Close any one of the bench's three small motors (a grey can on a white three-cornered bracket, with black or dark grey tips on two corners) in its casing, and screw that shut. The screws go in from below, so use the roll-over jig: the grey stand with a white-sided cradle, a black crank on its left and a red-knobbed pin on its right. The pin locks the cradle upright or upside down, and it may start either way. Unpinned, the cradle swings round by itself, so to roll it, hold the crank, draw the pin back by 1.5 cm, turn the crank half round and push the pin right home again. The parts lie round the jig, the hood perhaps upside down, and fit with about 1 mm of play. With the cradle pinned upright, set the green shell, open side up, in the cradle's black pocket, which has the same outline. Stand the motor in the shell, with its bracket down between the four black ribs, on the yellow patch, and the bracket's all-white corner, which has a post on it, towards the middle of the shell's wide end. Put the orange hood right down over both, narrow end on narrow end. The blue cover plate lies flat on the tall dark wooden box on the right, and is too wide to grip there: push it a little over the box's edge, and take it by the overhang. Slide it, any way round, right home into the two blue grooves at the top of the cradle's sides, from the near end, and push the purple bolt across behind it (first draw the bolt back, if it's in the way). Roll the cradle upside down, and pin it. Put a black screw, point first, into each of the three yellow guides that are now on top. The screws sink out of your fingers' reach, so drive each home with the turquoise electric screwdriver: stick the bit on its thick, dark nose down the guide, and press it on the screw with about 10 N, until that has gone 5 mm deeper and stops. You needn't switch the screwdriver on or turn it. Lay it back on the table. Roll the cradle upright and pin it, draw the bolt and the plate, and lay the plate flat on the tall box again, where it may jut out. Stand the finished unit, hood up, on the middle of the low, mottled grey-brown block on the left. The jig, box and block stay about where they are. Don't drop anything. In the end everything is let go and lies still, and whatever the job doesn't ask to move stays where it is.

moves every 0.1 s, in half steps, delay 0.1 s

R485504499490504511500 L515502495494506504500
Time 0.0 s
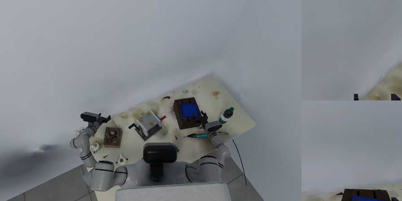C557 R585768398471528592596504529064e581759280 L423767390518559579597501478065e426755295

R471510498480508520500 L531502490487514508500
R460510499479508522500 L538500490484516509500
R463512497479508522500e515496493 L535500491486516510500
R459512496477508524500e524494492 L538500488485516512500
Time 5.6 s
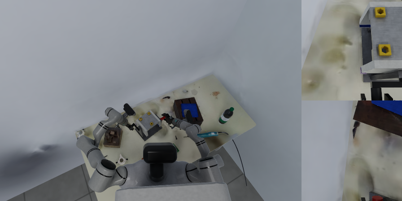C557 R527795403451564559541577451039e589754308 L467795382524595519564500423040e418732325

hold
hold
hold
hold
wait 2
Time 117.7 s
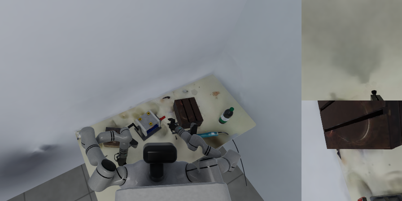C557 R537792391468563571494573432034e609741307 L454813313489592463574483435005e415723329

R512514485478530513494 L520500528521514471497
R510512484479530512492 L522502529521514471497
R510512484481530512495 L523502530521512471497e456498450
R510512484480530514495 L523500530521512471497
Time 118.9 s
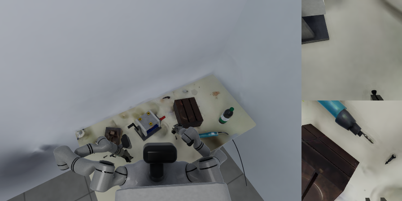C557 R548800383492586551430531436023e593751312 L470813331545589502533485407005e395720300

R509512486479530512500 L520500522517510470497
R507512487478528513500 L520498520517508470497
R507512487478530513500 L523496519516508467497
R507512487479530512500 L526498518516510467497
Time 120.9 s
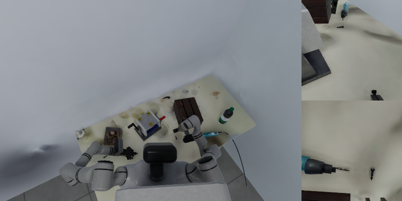C557 R553804378493597525404500471023e587749321 L477818339576564510514500401005e402738287

hold
L502502501
L502506501
L500508500
L501510498
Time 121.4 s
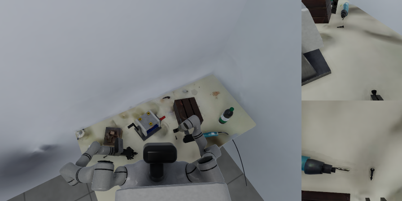C557 R553804378493597525404500471023e587749321 L477819339576564510514500401005e403738288

L503510499
L503510499
L501510498
L501510498
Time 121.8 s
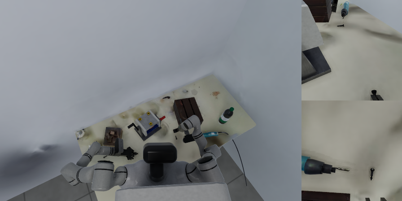C557 R553804378493597525404500471023e587749321 L477820339577563511514500401005e403739288

L500500500
L500500500
hold
L498504499
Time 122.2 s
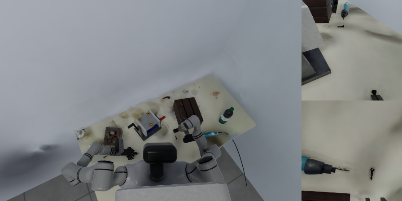C557 R553804378493597525404500471023e587749321 L478820340577563510514500401005e403739288

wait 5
L496500499501500498514
L496498499501500498505
L497498501500498500507
L496500501
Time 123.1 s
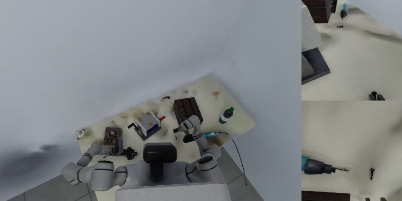C557 R553804378493597525404500471023e587749321 L478820339577563511514500401010e403739288

L496498499500500500510
L496498499500500500508
L497474501499500510505
L499452502497500520500
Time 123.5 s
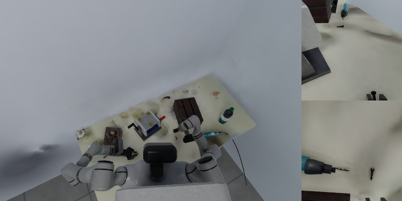C557 R553804378493597525404500471023e587749321 L478818339575565510515498401020e401736289

L493462502500504530500
L485486501500504536500
L486490504502506537500e486454557
L487488506502506537500e500466559
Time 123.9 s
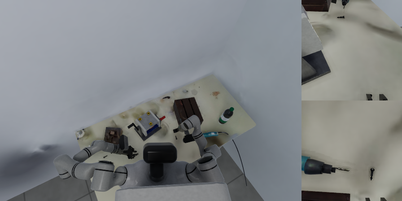C557 R553804378493597525404500471023e587749321 L476813339559581508516498401020e396725297

L487490502499506538500
L487488502499508538500
L489486502500508536500
L494486500498506535500
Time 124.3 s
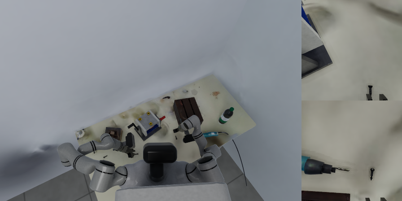C557 R553804378493597525404500471023e587749321 L473810339532595505516499401020e401721313

L494488498496506535500
L496486499496506535500
L494486498495506537500
L496486499495506537500
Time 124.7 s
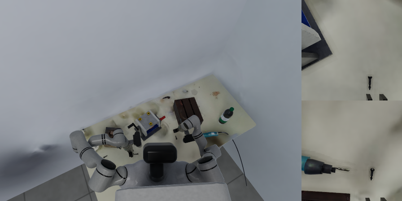C557 R553804378493597525404500471023e587749321 L471808339510600502516500401020e412720327

L497488497494504536500
L498488495494504536500
L498488493494504536500
L498490493494506534500
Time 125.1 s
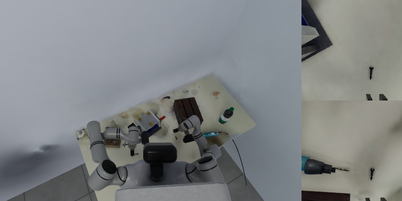C557 R553804378493597525404500471023e587749321 L469806339483599498516501401020e429719339

L500494494495504520500
L503498492498504506500
L499498496
hold
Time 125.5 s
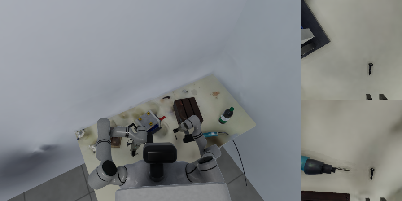C557 R553804378493597525404500471023e587749321 L470805338475597497514501401020e438719342

hold
hold
hold
hold
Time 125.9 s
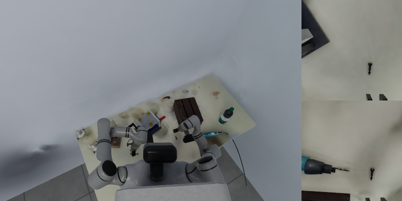C557 R553804378493597525404500472023e587749321 L469805338475597497513501401020e440719342

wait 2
L521520501
L539536503497502501500
L542536502
L531532503
L523530502
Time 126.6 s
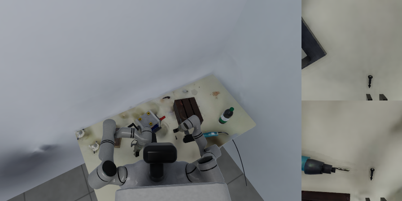C557 R553804378493597525404500472023e587749321 L476812339474597496513499401020e446722342

L519526500
L516520502
L512514502
L504514501
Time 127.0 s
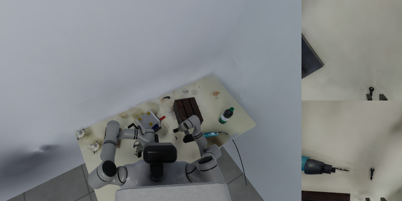C557 R553804378493597525404500472023e587749321 L480816339474597496512499401020e449725341

L500514500
L498514499
L497514501
L497516501
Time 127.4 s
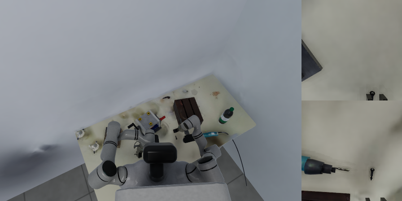C557 R553804378493597525404500472023e587749321 L479818339474597496512499401020e450726341

L498510499
L500504500
hold
hold
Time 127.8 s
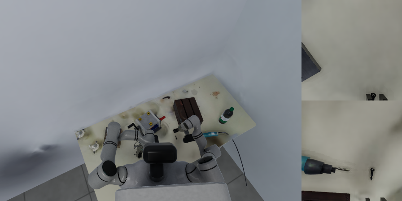C557 R553804378493597525404500472023e587749321 L479819339474597496512499401020e450727340

hold
L499504502
L499508502502502501500
L500508500
L501508498
L500506500
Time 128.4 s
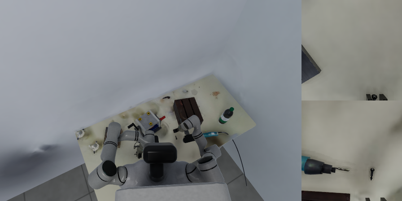C557 R553804378493597525404500472023e587749321 L479821339474597497511500401020e450727340

L500506500
L500500500
hold
L500498500
hold
L500500500500500500481
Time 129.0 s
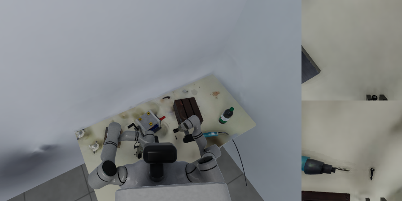C557 R553804378493597525404500472023e587749321 L479821339474597497511500401020e450727340

L500500500500500500480
L500500500500500500490
L500500500500500500493
L500500500500500500493
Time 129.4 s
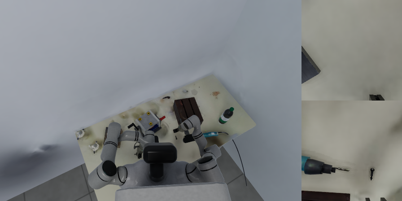C557 R553804378493597525404500472023e587749321 L479821339474597497511500401008e448726340

L500500500500500500493
L499458508503498492493
L501414515503498486493
L496408535508496477493
L495424543511492470493
L495432545510490465493
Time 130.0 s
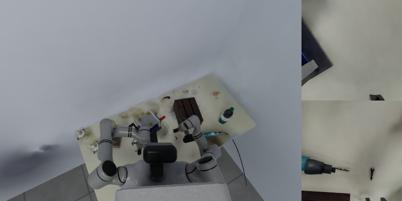C557 R553804378493597525404500472023e587749321 L481804343491600501514502401008e436719341

L497434545508492465493
L495438549508492465493
L495440551510490465493
L495444556510490465493
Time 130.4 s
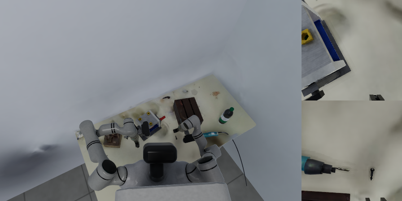C557 R553804378493597525404500472023e587749321 L482791353517598508519504402008e417713334

L497448556508492465493
L496452558508490465493
L496454558508490465493
L498460559506490464493
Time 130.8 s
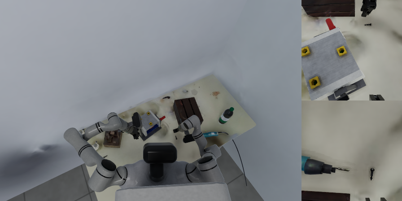C557 R553804378493597525404500472023e587749321 L482780365541590516524506403008e405713324

L499464557506490464493
L501466556506490464493
L501470556507492462493
L505478553507492462493e506558470
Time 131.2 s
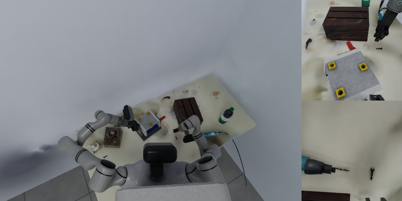C557 R553804378493597525404500472023e587749321 L483772378562575523529505405008e402719316

L504486548505490462493
L507498539505492462493
L507506539505492462493
L507510534506494464493
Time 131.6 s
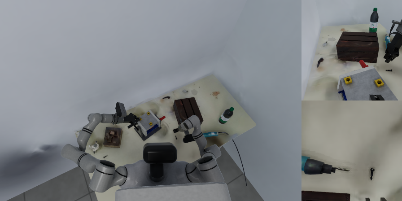C557 R553804378493597525404500472023e587749321 L483771388578555531535503406008e405730312

L507510528504494470493
L508508520502496475493
L507510511502498484493
L507512505500498489493
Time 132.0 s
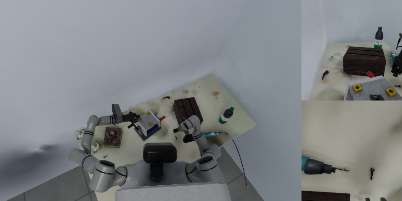C557 R553804378493597525404500472023e587749321 L483773393585540535538500408008e410738311

L505512504500500494493
L503512503500500494493
L503510503500500494493
L504512501500500494493
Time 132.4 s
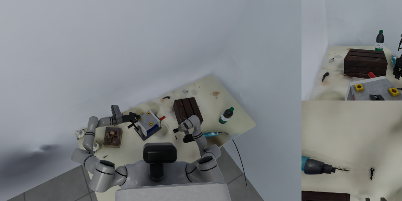C557 R553804378493597525404500472023e587749321 L483776393586536536539499408008e413740312

L503508503
L504502501
L504498499
hold
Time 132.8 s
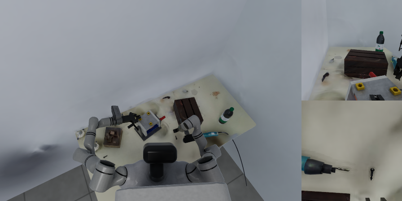C557 R553804378493597525404500472023e587749321 L484777394587535536539498408008e414741312

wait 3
L499504497
L499510497
L499510497
L499510497
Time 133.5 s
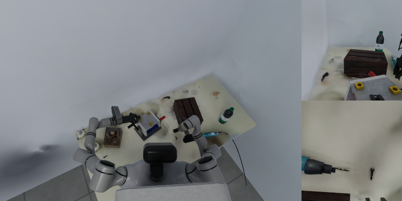C557 R553804378493597525404500472023e587749321 L484778394587535536539499408008e415741312

L499514497
L500512500
L500510500
L502510501
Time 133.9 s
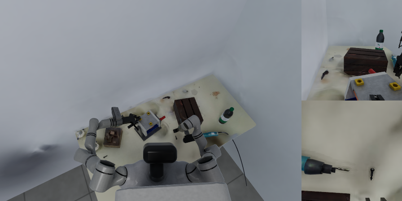C557 R553804378493597525404500472023e587749321 L483780393587535536539498408008e415742312

L503510499
L503504499
hold
hold
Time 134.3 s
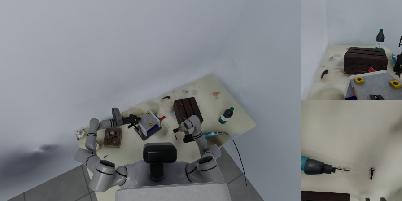C557 R553804378493597525404500472023e587750319 L484782393587535536539498408008e416742312

hold
R503522480500504500500 L500500500500500500514
R506544460500508500500 L500498500500500500513
R505538462498508499500 L500498500500500500510
R503536469500508500500
R501542473502506501500
